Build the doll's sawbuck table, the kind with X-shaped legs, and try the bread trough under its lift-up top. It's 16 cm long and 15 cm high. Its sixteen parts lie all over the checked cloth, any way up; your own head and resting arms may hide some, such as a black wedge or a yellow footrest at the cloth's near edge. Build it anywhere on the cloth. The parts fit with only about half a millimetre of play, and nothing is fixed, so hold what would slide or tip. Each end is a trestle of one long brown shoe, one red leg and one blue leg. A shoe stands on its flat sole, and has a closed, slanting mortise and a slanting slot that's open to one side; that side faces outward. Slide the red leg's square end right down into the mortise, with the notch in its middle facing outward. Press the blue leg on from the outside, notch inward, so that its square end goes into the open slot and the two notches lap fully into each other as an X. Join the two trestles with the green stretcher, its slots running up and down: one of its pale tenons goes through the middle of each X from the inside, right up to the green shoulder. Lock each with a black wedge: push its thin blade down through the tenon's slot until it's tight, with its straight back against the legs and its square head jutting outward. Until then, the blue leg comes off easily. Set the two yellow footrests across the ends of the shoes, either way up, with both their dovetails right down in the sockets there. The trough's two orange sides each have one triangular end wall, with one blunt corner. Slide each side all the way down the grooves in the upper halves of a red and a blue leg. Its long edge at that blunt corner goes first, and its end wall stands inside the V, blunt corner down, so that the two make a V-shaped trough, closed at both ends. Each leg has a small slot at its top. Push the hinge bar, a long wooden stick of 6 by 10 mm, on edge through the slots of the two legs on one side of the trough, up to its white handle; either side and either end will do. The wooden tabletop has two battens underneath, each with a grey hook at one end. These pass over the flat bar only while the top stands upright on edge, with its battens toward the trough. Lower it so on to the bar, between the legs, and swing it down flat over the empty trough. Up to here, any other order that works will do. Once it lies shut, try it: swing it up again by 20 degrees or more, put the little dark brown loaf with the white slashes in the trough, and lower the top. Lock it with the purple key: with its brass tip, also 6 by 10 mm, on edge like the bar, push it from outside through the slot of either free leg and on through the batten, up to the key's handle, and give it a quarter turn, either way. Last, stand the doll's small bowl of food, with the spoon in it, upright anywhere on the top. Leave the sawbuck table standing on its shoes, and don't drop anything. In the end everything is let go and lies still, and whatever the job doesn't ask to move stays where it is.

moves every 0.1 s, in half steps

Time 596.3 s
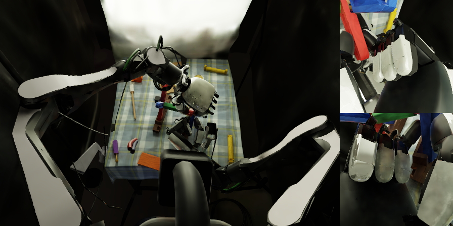C560 R525674347527555579595500468013 L523660344487590459596502473011

hold
R494500503
R490498504
R487498504
R486500505
R486500502
R484500504
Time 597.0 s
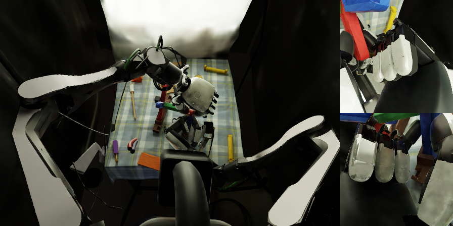C560 R523674348527555579595499468013 L523660344487590459596502473011

R489500502
R493500501
R494500500
R496500498
R494500500
R494500500
R494500500
R496500498
R496500498
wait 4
R497502500500498500528
R497502500500498500528
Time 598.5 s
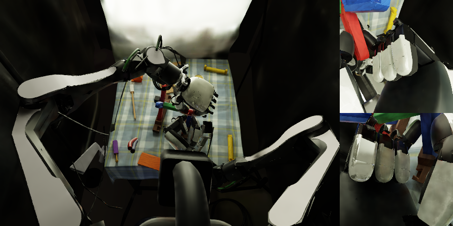C560 R522674348527555579595499468018 L523660344487590459596502474011

R497500500501498499520
R504498502503502500513
R507500502501502501509
R507500502500502500506
R507500502500502500505
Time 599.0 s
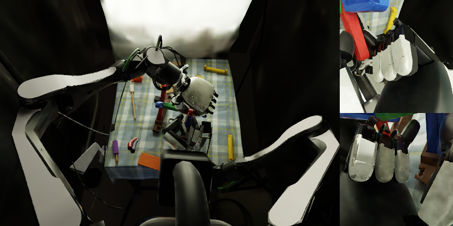C560 R521674348526555580595499470031 L523660344487590459596502474011

R507498502500502500505
R506498500503502500505
R504498502
R506500500
R507500502
R507498502
R502484479494500505500
R497472453487496509500
R492462436483488505500
R495462433479484498500
R503472448481480485500
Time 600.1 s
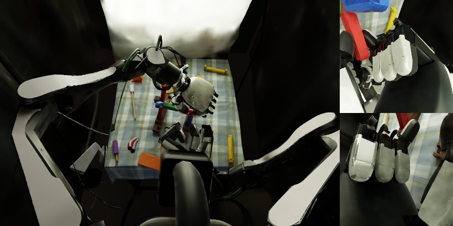C560 R517669337518564575597500478032 L523660344487590459596502474011

R510480464484480477500
R515488475485478473500
R515488478487478474500
R518490478488476473500
R518494478487476474500
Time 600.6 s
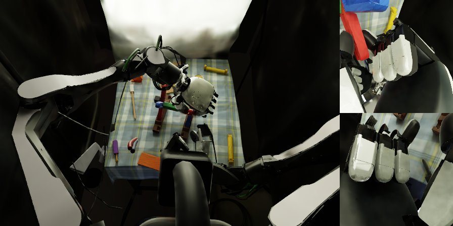C560 R518668327517571568596474504032 L523660344487590459596502474011

R519496479487474477500
R519496479486474480500
R520496486489480483500
R517496492492484488500
R516498496492488491500
